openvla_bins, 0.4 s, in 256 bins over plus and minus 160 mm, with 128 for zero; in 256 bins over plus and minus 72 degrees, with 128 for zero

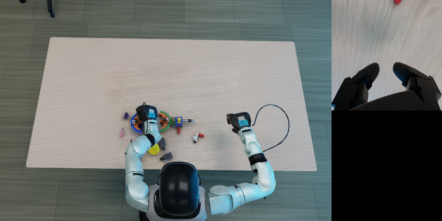R 316 74 1084, -3 29 96, -42 -87 25, 23, tips -11 66 126, -10 97 124, -47 42 56. L -119 24 1192, -50 12 86, 27 -92 29, 0, tips 8 77 122, 8 83 125, 46 40 54. Camera 1200, 1 -30 -95

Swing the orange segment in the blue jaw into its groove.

128 128 128 128 128 128 76 128 128 128 128 128 128 128 128 128 122 127 128 128 128 128 0 128 128 128 128 128 128 128 128 128
